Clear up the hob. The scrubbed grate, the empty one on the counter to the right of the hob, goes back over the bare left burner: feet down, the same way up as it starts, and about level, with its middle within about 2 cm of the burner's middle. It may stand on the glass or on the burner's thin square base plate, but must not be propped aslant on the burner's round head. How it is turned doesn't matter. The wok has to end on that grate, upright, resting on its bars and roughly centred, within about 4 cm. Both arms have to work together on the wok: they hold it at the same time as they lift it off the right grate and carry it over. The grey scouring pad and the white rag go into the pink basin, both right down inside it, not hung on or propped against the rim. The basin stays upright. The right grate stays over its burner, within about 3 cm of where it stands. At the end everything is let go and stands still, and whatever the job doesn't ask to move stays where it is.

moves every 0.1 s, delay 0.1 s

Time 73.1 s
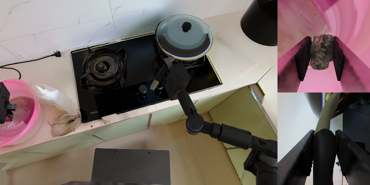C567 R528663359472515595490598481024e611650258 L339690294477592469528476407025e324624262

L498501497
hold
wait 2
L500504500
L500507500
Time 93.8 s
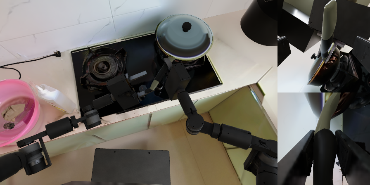C567 R528663359472515595490598481024e611650258 L509658330591471530539583461087e386666266

L500500498e500501499
hold
hold
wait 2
L506499502499500500483
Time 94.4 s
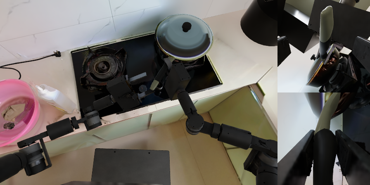C567 R528663359472515595490598481024e611650258 L509658330591471530539583461087e387666265

L511498503499500500483
L513497504500500500494
L513496504
L513496504500500500487e518500497
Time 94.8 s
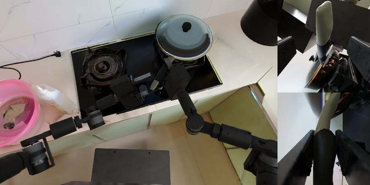C567 R528663359472515595490598481024e611650258 L514658331591472530539583460070e392666266

L512496505500500500487e518500496
L513495504501500500495
L513495504
L508496503
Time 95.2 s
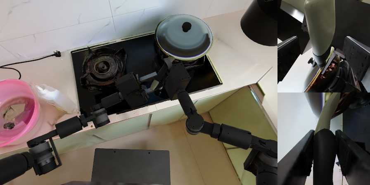C567 R528663359472515595490598481024e611650258 L520656333591472530539583460058e398664266

L505497502500500500490
L505498502500500500490
L503498501500500500460
L500499500500500500460
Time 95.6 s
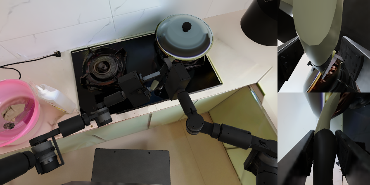C567 R528662359472515595490598482024e611650258 L522656333591472530539583460027e400663267

L500500499500500500474
L500500500500499500477
L500500501500500500477
L500500501500500500477
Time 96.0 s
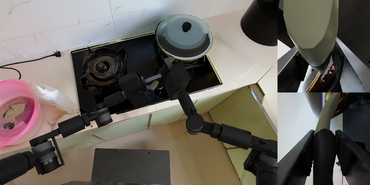C567 R528663359472515595490598481024e611650258 L522656333591472530539583460025e401663267

R500496500501500500490 L500501500501500500490
R500492500502500501490 L500504500
R500492500502500501490 L500504500502500501490
R500491501503500500490 L500504500503499501490
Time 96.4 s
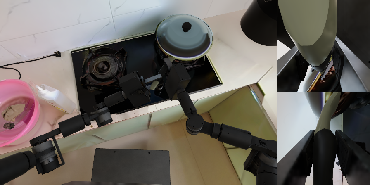C567 R528662359472515595490598482024e611650258 L522656333591471529539583461025e401663267

R500490501503500501490 L500505500e505501497
R499489500 L500505500503500501490
R500488500503500501490 L501506500503500502490
R500487501504500501490 L501507500502500502490
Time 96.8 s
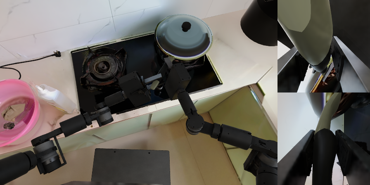C567 R528661359472513595489598483024e612650258 L522654333591468528540585465025e403662267

R500487501 L500504500
R500487500 L500499501
R499485500 L500499502
R500485501 L500499501
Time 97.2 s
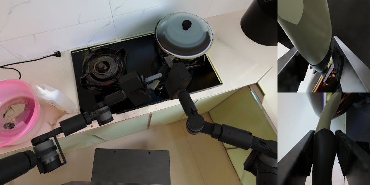C567 R528659359472512595490598484024e612650258 L522652332591468527540585466025e402662267

R500486501 L499499501
R499486501 L499500501
R500486501 L500500502e501503496
R500486501 L500500502e502502496
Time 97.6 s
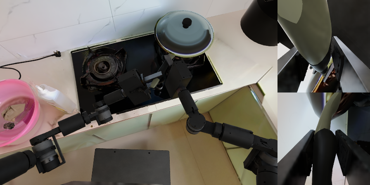C567 R527656359471512595490598484024e612649259 L522649333591468527540585466025e402662267

R500486501 L500499502500499500490
R500485500 L500499501
R500485500501500500490 L500500501
R500485501 L500500501
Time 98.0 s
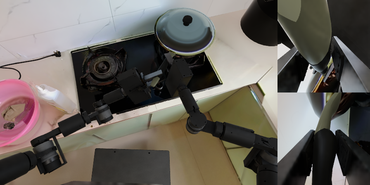C567 R527653359471513595491598484024e612648260 L522646333590466527542585467025e402663266

R500485501 L500500501
R500485501e497503500 L500499502
R500489501e497504499 L500502502
R500492500 L500506501
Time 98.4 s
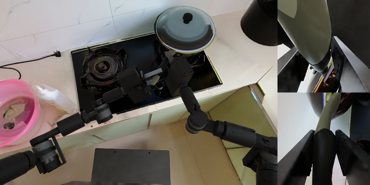C567 R527650359471513595491598484024e612647260 L521643333590466527542585467025e401663266

R501493500 L500507501
R501493501 L500507501
R500492501 L500507501
R500492500 L501507501
R501493500 L501506501
R501492501 L500506501
R500492501 L500506501
R500493500 L500506501
R501492500 L500507501
R501492501 L500507501
R500493501 L500507501
R500493500 L501506501
R501493500 L501506501
R501492501 L500507501
R495492497502499500490 L496507498498498501490
R490493494502498500490 L493507494498497502490
R489493493502497501490 L492508492499497502490
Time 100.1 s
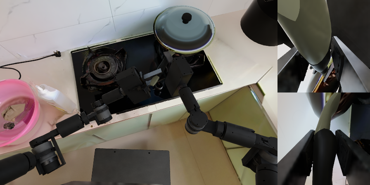C567 R525650358470513594491598483024e611648260 L520643331590467529542585468025e399665264

R489493493501497501490 L491507493499496501490
R489493493501497500490 L491508493498496501490
R489493493502497501490e497506497 L492508493498496502490
R489493493502497501490e496507497 L492508493499496502490
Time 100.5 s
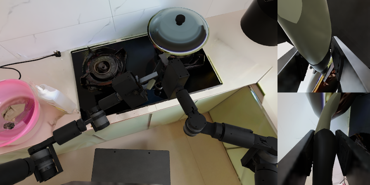C567 R519650355465513593492598483024e610649260 L516644328588467534543585470025e396671257

R488494493501496501490 L492508494499497501490
R489493494501497501490 L492508494499497501490
R489493493502497501490 L492507493498496502490
R489494493502497501490 L492507493498496502490
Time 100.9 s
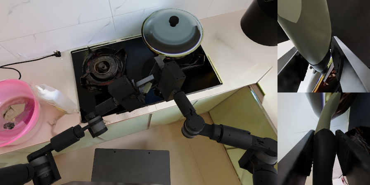C567 R514650352460513591492598482024e609650260 L512644325586467539545585473025e394675251

R490493494501497501490 L492508494499497501490
R489493494501497501490 L492508494499497501490
R489493493502497501490 L492507493498496502490
R489493493502497501490 L492508493498496502490
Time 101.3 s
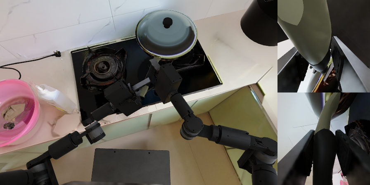C567 R509650349455513589492598482024e608650260 L508644322584468543546585475025e393678243

R489494494501497501490 L492508494499497501490
R489494494501496501490 L492507494499497501490
R490493494501497501490e497505498 L493507494498496502490
R489493494501497501490e495506498 L493508495498496501490
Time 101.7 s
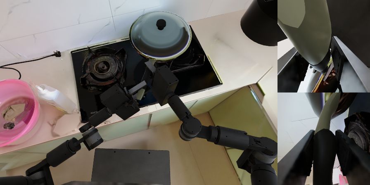C567 R504650346451513586493598481024e607651260 L504644319582468548547585476025e393680236

R488494494501496501490 L492507494499496501490
R490493494502497501490 L492507494499497502490
R490493494502497501490 L492508495498497502490
R488494494501497501490 L492508495498496501490
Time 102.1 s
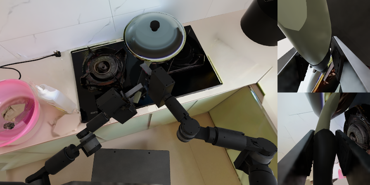C567 R499650343446513583493598481024e605652260 L501644316580469552547585479025e393682228

R490494494501497501490 L493508495498497501490
R490493494501497501490 L492507495498497501490
R488493494501496501490 L491507495499496501490
R489493495501497501490 L493508496499496502490
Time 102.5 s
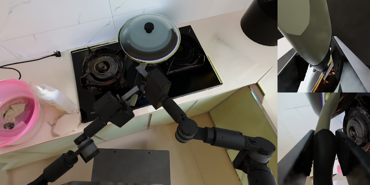C567 R494650341442513580494598480024e604652261 L497644314577469556549585481025e394682221

R489493495501497502490 L493508496498496502490
R488494494501496502490 L491508495498496501490
R489493494501497501490 L493508495499497501490
R489493494501497501490 L493508496498497502490
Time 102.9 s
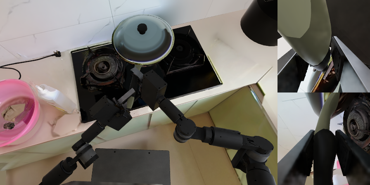C567 R490651339439513578495598479024e602653262 L493645312574469560550585483025e395682214

R488493494502496501490e495504499 L491507496498496502490
R490494495502497501490e495504499 L492508496499497501490
R490494495501497501490 L493508496498497501490
R488493494501496501490 L491507496498496501490
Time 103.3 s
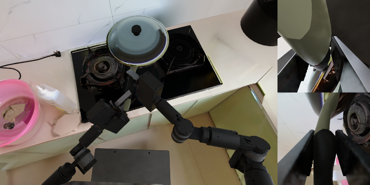C567 R485651336435513575495598479024e600653262 L490645310571470564550585485024e396682207

R489493494501497501490 L492507496498496501490
R489494495501497501490 L493508496498497501490
R488494494501496502490 L491508496498496501490
R489493495501497502490 L492508497499497501490
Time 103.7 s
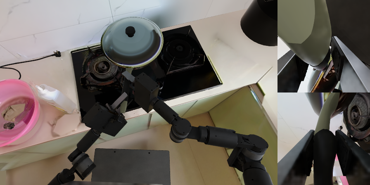C567 R480651334431512571496598479024e599653263 L486645308567470568550586488024e397680200

R489493495501497501490 L493508497498497501490
R488494494500496501490 L491507497498496502490
R489494495500496502490 L493508497498497502490
R489494495501497502490 L493509497498497501490
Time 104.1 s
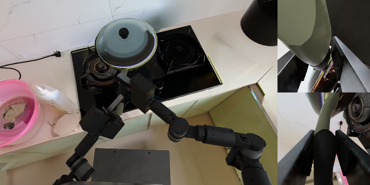C567 R476651332427512568496598478024e597652264 L483645307564471571551586490024e399678194

R487494494501496501490 L491508496499496501490
R489493494500496501490 L492507497499497501490
R489493494500497502490 L492508498498497501490
R487493494501496502490 L491508497498496501490
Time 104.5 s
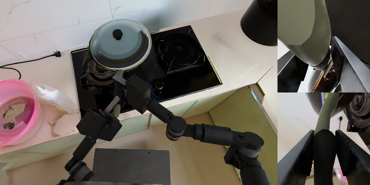C567 R471651331424512564497598478024e595652266 L479645305560471575551586492024e400676189

R489494495501497501490 L493508497498496502490
R489494495500497501490 L493508498498497501490
R487494494500496502490 L491508498498497501490
R489494494500496502490e493503500 L492508498498497501490
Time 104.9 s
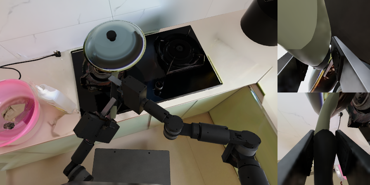C567 R466651329421512561498597478024e593652267 L475645304556472578551586495024e402673183

R490493495500497501490 L493508498498497501490
R489493495500497501490 L493508498498497501490
R490493495501497502490 L494509498498497501490
R492494496500497502490 L495510499498498501490
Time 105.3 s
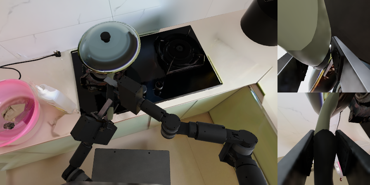C567 R462651328419512557499597478024e590652267 L472645303552472581551586497024e404670179

R492494496500497501490 L495509499498498501490
R492494496 L495508499
R493494496500498502490 L495509499499498501490
R494494496500498502490 L496509499
